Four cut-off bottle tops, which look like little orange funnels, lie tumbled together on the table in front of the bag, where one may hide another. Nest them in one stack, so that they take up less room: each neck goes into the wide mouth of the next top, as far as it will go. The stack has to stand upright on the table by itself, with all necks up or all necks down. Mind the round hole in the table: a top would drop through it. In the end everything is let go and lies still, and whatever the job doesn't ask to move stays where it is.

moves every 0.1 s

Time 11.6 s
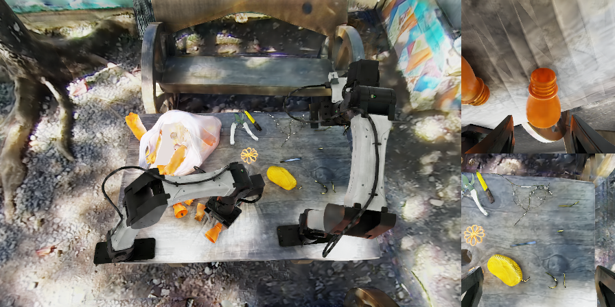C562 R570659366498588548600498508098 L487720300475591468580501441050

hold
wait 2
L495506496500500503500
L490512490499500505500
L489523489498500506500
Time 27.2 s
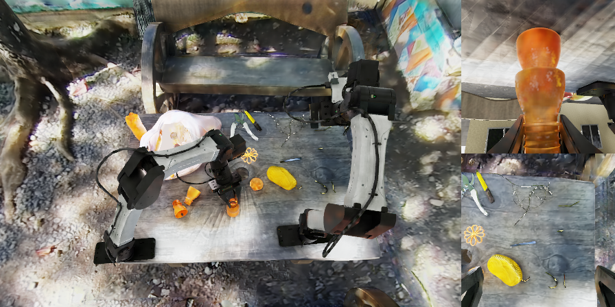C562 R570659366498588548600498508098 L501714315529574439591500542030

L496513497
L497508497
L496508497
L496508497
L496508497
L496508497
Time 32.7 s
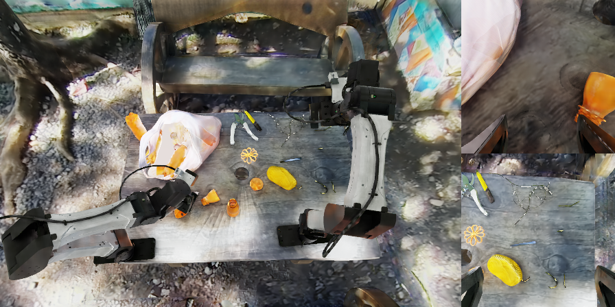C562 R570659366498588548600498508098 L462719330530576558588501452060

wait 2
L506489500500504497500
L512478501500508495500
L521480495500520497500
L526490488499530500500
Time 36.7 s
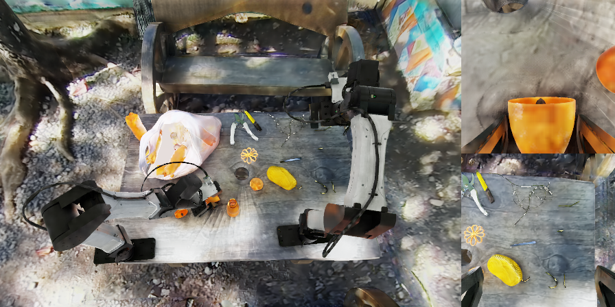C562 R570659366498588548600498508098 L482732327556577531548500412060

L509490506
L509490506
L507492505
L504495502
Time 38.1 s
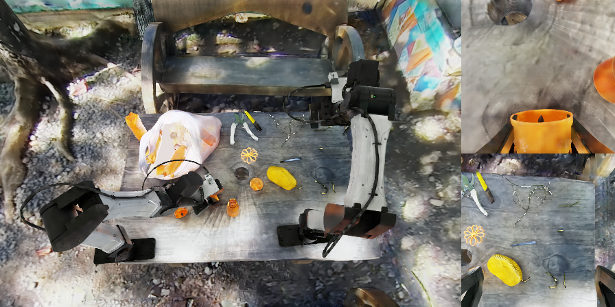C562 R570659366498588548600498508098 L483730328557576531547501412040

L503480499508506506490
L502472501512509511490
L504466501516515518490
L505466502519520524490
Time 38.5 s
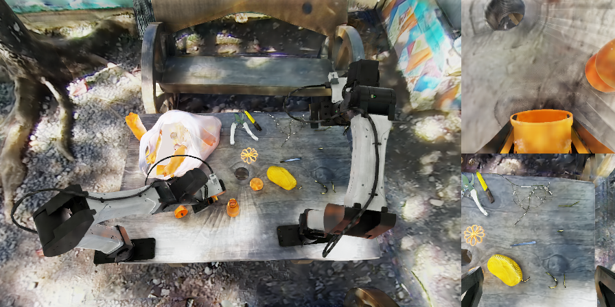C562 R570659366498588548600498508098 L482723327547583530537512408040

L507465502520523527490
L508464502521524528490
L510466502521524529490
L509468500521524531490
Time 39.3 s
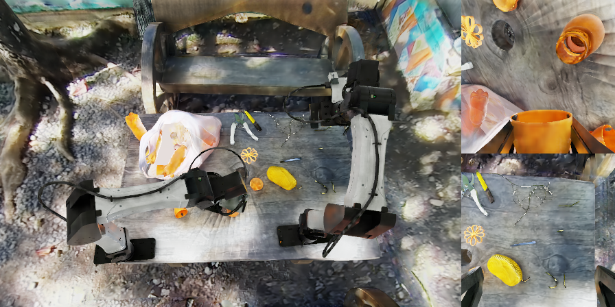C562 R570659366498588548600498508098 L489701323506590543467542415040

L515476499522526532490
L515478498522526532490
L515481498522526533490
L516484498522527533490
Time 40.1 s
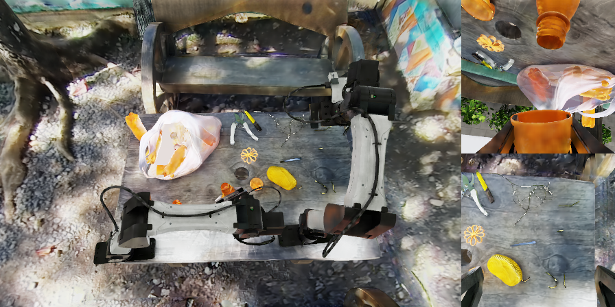C562 R570659366498588548600498508098 L498693319481566573409517461040

L510514497515520526490
L508525497511515519490
L504525498507509513490
L499523499505506510490
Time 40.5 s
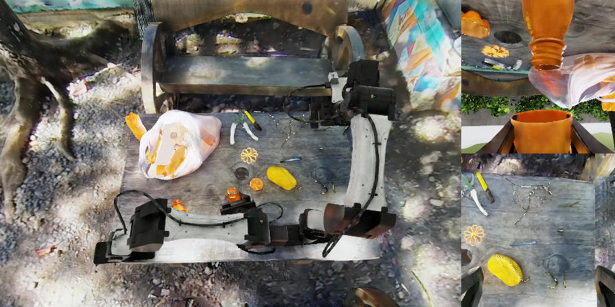C562 R570659366498588548600498508098 L501699319480558579404504473040

L498514498505504507490
L498508498505504506490
L498506498504503505490
L499506498504503505490
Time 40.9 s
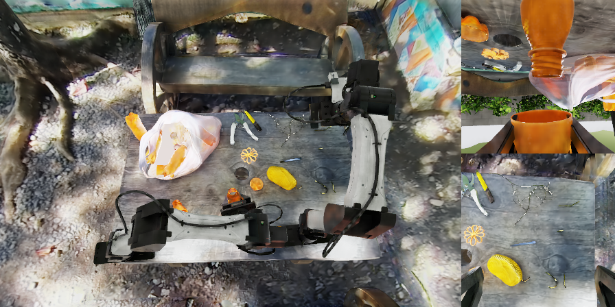C562 R570659366498588548600498508098 L501700319480557580403503474040

L498507498504503505490
L499507498504503504490
L498505498503503504490
L500502499502502502490
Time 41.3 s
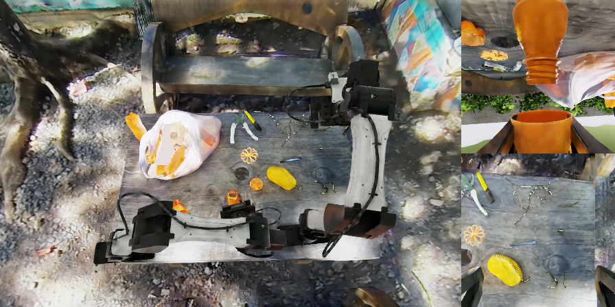C562 R570659366498588548600498508098 L501702318480555581403500476040

hold
hold
hold
hold
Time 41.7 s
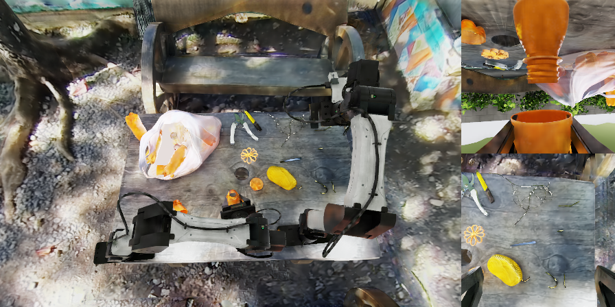C562 R570659366498588548600498508098 L501702318480554582403499477040

hold
L499502500
L499503501
L497504504500499501490
L496505508500498500490
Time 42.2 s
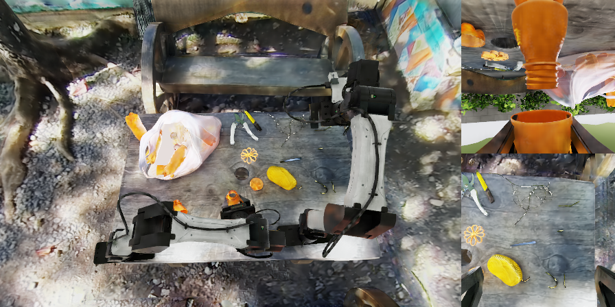C562 R570659366498588548600498508098 L501703318480554582403499477040

L497507508
L497508506
L497509506
L497511506
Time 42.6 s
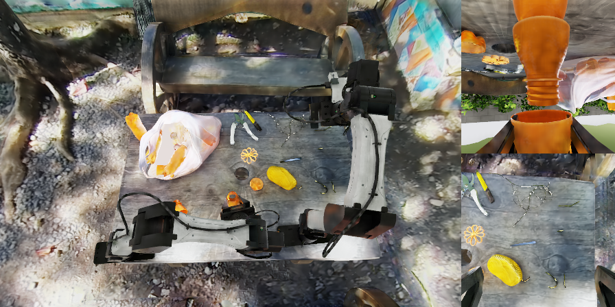C562 R570659366498588548600498508098 L501706318481554582403500478040

L497515506
L497519506
L497522506
L496523506
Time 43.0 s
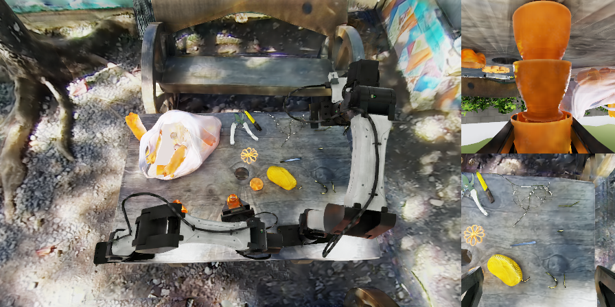C562 R570659366498588548600498508098 L501713318481554582403500478040

L497516503
L499510500500500501490
L499509499
L498509500
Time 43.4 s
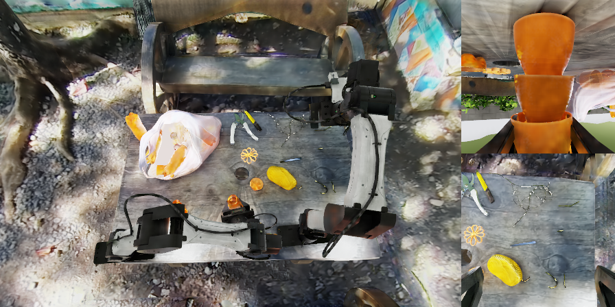C562 R570659366498588548600498508098 L501714319482552584402501479040

L497509500497498501490
L497509500497498501490
L497509499497498501490
L497509499497498501490
L497508499497498501490
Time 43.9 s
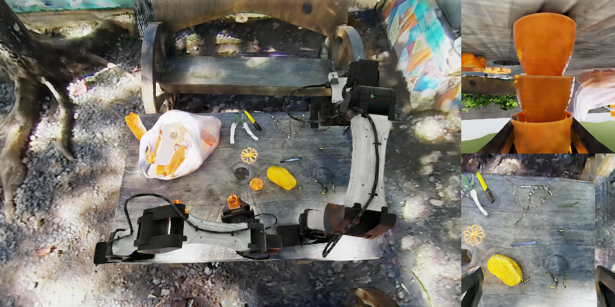C562 R570659366498588548600498508098 L501714319482551584402500479040

L497508499497498501490
L497507499497498501490
L497507499497498501490
L497507498497498501521
L498507498497498500521
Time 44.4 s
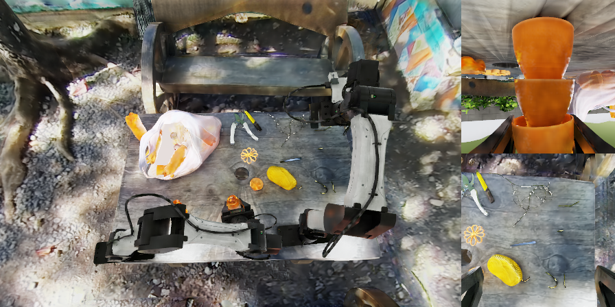C562 R570659366498588548600498508098 L501716319481552583402499478053

L502498496496498497513
L508482496498498491500
L510479494498498489500
L511477493498498489500
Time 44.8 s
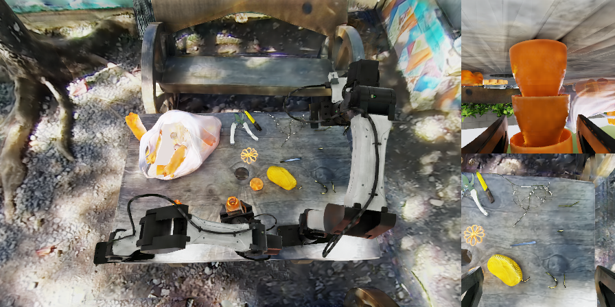C562 R570659366498588548600498508098 L501718318479556580403498476059

L506473480493497490500
L502468466489496490500
L485473457480492494500
L469479454473487498500
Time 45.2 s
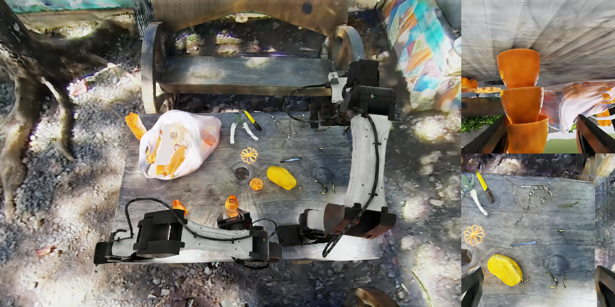C562 R570659366498588548600498508098 L496716308473565571404491473059

L464483471469482495490
L465487485468480492490
L467487503469480487495
L471487515471482483500
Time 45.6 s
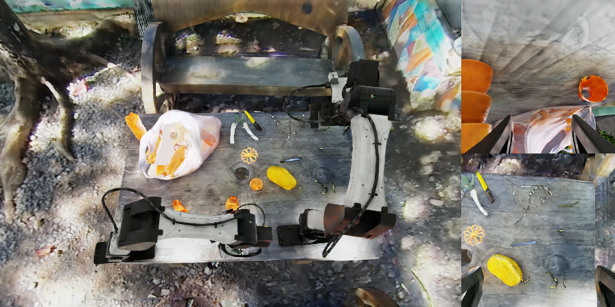C562 R570659366498588548600498508098 L485715306467585541411486456050

L472487516471488479500
L471488513471494477500
L468490507470499476500
L466492504470503476500
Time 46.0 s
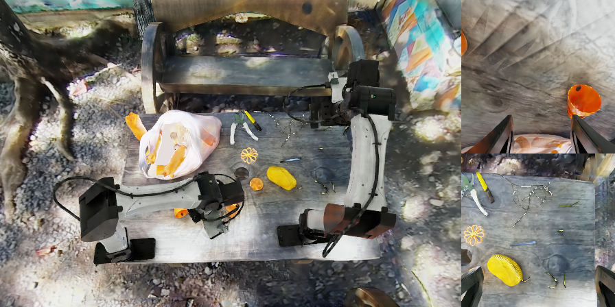C562 R570659366498588548600498508098 L473715313484598512416493446050

L465493502472504476500
L465494501474505476500
L467492505477501476500
L469491510480498476500
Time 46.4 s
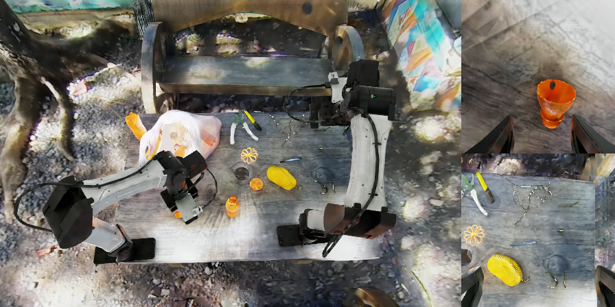C562 R570659366498588548600498508098 L457716317504599485419494442050

L472497515487493481500
L473503516493491486500
L485504509497495491500
L497504504500499493500
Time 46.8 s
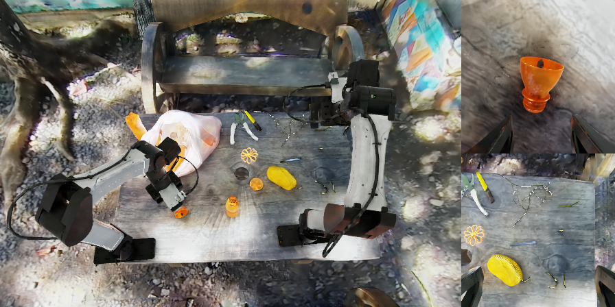C562 R570659366498588548600498508098 L448720321516596476425496434050

L504500500501501495500
L502498499501501496500
L502496501501500497500
L502495501501500497500
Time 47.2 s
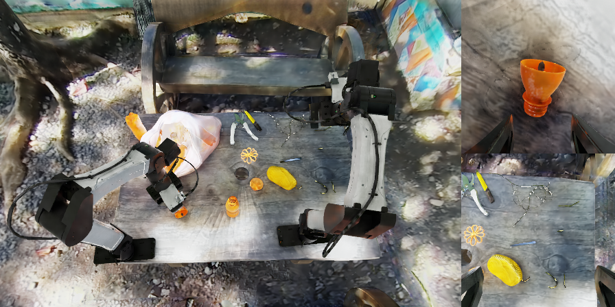C562 R570659366498588548600498508098 L448721321517596476425497434050

L502495501501500497500
L502495501501500497500
L501495502501500497500
L501495502
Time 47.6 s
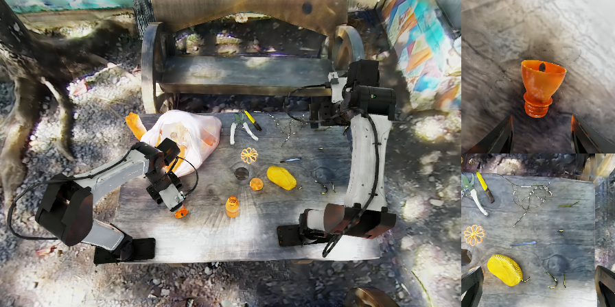C562 R570659366498588548600498508098 L449720321519595476425498434050

L501496501
L501496501
L501497501
hold
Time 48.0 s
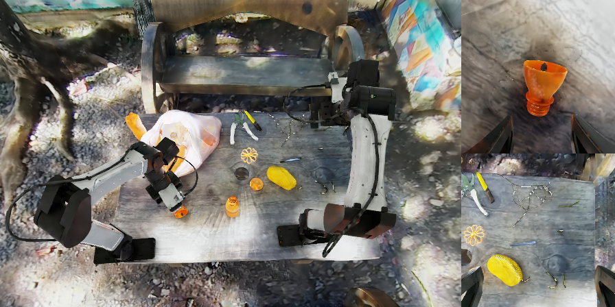C562 R570659366498588548600498508098 L449720321520595476425500434050

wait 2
L503503499500501501500
L506506496
L506517495
L505529493498501502500
L501533489496500503500
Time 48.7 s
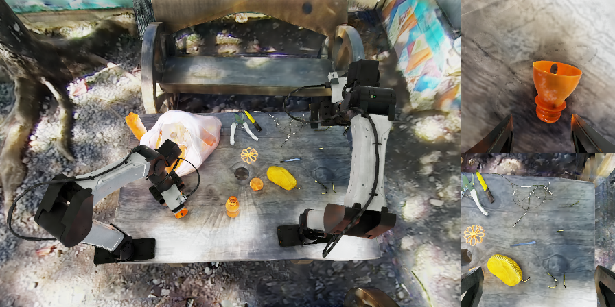C562 R570659366498588548600498508098 L451724322522595480424504436050

L500532488495500504500
L498522491496499503500
L496514495497498502500
L496509495497498502500
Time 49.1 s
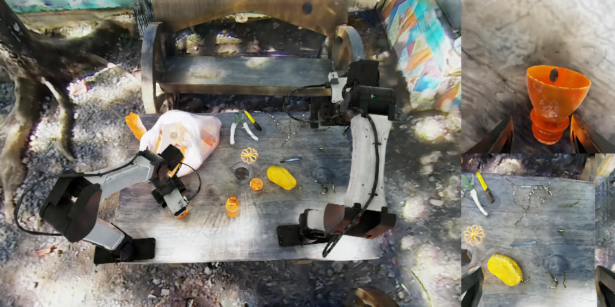C562 R570659366498588548600498508098 L451729321521595479423503436050

L497508495497499502500
L498507495497499502500
L498507495497499502500
L498507495497499502500
L498507495497499502500
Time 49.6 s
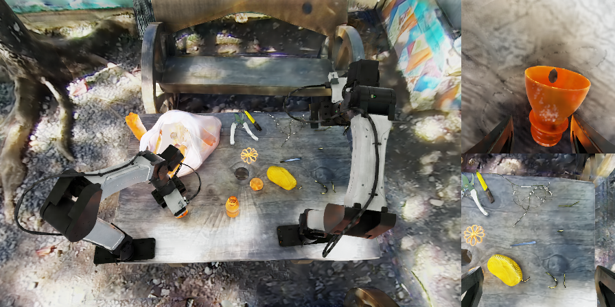C562 R570659366498588548600498508098 L451730321521595478423502436050

L498506496497499502500
L499504497
L500502499
hold
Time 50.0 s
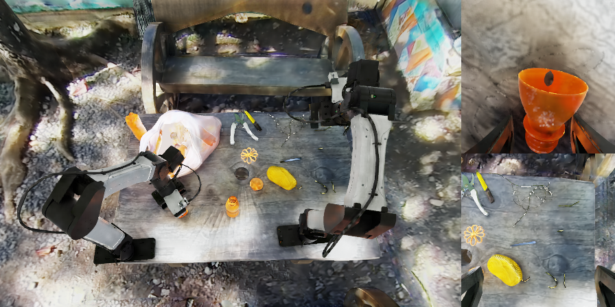C562 R570659366498588548600498508098 L450731320520595477424500436050

hold
hold
hold
L500500500500500500466
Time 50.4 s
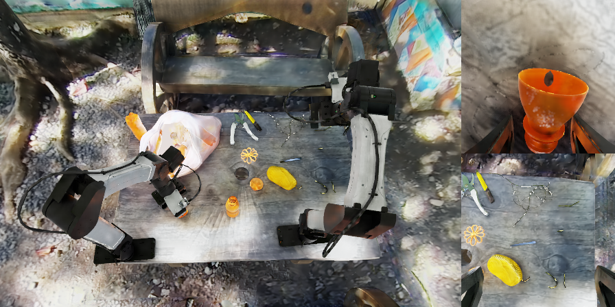C562 R570659366498588548600498508098 L450731320520595476424500435041

L500499500500500500466
L504493505503500500485
L507487509506501499487
L505484511507500501487
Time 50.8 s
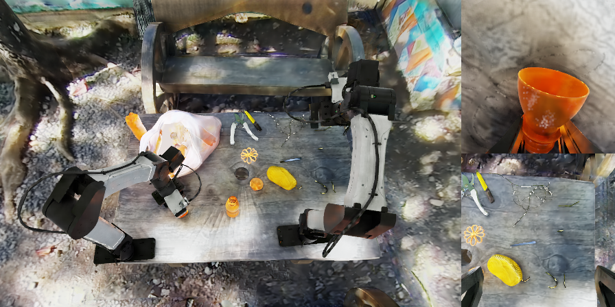C562 R570659366498588548600498508098 L451731320520595477424500435031

L504483512509500502487
L504472513516499506490
L504462513523499509490
L513451516534500510490
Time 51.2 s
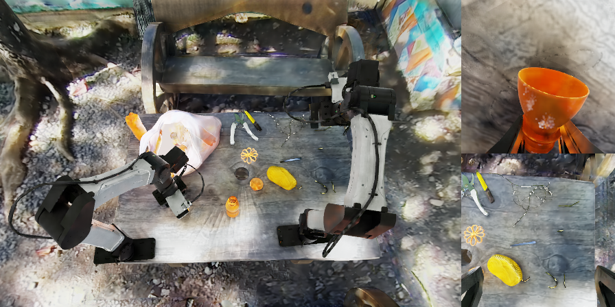C562 R570659366498588548600498508098 L453724321514598489422504437031

L518446518542500510490
L524447516544501511490
L527448516544500511490
L533446516545501509490
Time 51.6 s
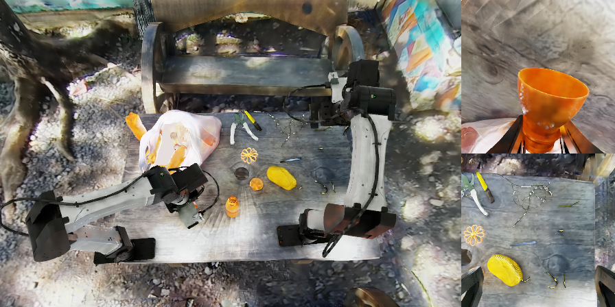C562 R570659366498588548600498508098 L464710320505596526415518450031

L537442515546501507490
L540442513546502507490
L542440512546503506490
L545439511547504504490
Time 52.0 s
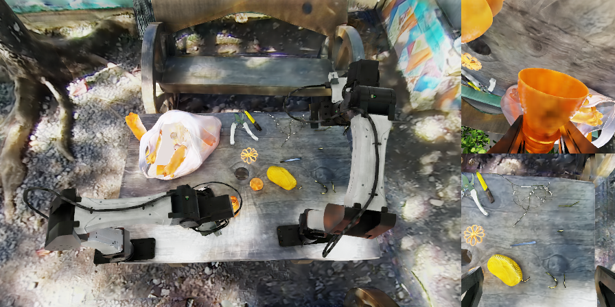C562 R570659366498588548600498508098 L478696319499580560409524467031

L547438509548506503490
L545442507549506504490
L543445506549507505490
L540453504548508506490
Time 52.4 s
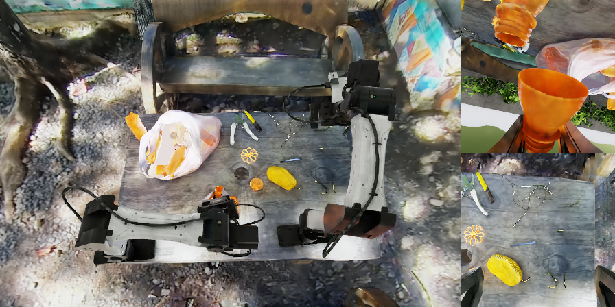C562 R570659366498588548600498508098 L492686318499549587403522487031

L537458502547509506490
L528481501537508507490
L521502500526506506490
L513505500517504503490
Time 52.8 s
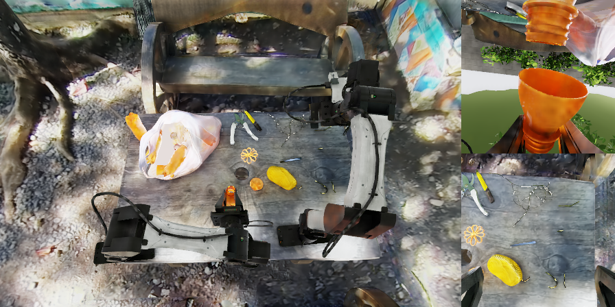C562 R570659366498588548600498508098 L500687318501522598401512498031

L508504500512503500490
L505496499509503498490
L504492499508503499490
L504491499507503500490
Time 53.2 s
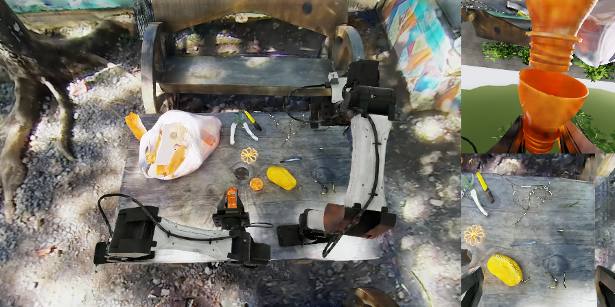C562 R570659366498588548600498508098 L500690319502519598401513499031

L504490499506503500490
L503490499506502501490
L502488499506502502490
L503489499506502500490
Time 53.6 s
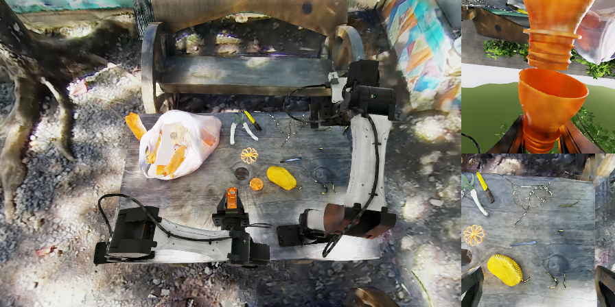C562 R570659366498588548600498508098 L500689319502516599401511501031

L504492499504502498490
L503495499502501498490
L501497500
L500498500
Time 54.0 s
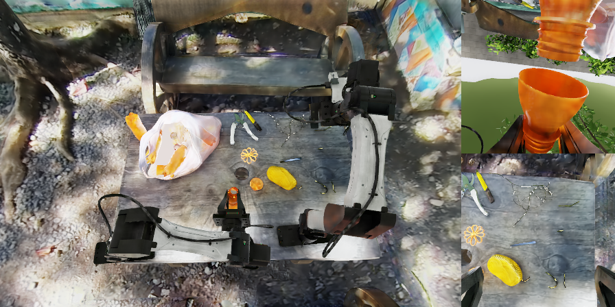C562 R570659366498588548600498508098 L501688318504513599401513502031

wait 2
L500500499500500497490
L499501499500500495490
L499503498500500494490
L497506499500500494490
L497509499500499495490
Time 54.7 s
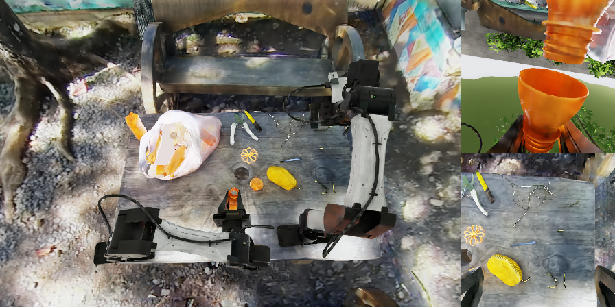C562 R570659366498588548600498508098 L502688318505513599401516503031

L496511500
L497514500
L499518500
L498526500
